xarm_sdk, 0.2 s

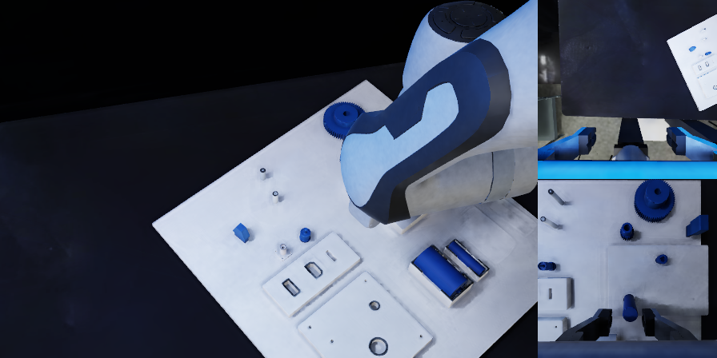R 519 -248 57, 0 -1 -100, 45 -90 1, 33. L 321 258 307, -4 0 -100, 0 -100 0, 78. Camera 128 27 750, 54 -13 -83, -23 -97 0
right.set_servo_cartesian([519.1, -247.8, 57.0, 179.7, 0.2, 26.5])
right.set_gripper_position(365)
left.set_servo_cartesian([320.7, 257.6, 307.0, 179.8, 2.3, -0.2])
left.set_gripper_position(850)

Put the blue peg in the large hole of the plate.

right.set_servo_cartesian([525.3, -248.7, 46.6, 179.9, 0.2, 26.4])
